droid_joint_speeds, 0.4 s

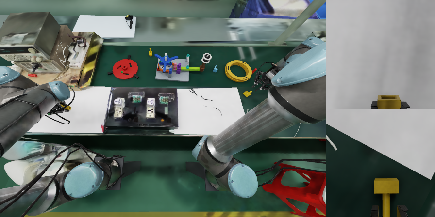R joints 46 -65 96 -112 -88 15, 507 -600 68, -9 14 -99, 86 51 0, 24. L joints 110 -90 127 -127 -90 -80, 345 572 88, 0 0 -100, -98 -18 0, 26. Camera 76 1 753, 38 0 -93, 1 -100 0

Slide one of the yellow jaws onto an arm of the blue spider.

[0.00, 0.00, 0.00, 0.00, 0.00, 0.00, 0.72, -0.51, -0.20, -0.07, 0.26, 0.00, -0.90, 1.00]
